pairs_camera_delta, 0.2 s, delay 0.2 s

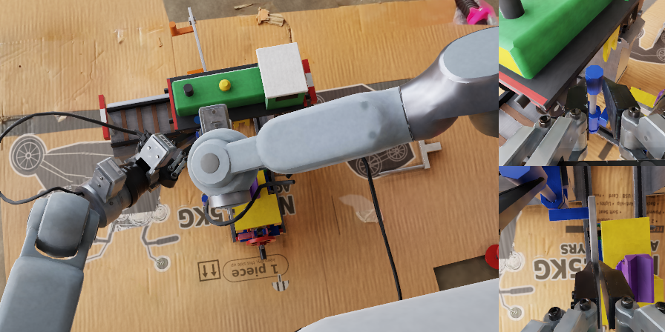R -47 11 1078, -4 6 100, 99 -17 4, 6. L -93 -51 1042, 62 -47 63, 70 69 -17, 14. Camera 1206, 0 -27 -96

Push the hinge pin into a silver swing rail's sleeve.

R: position x=-1 y=+0 z=+0 rotation rx=+0.0 ry=-0.1 rz=+0.0 grip=-6 | L: position x=-1 y=+3 z=+11 rotation rx=-0.1 ry=-0.1 rz=-0.1 grip=-14
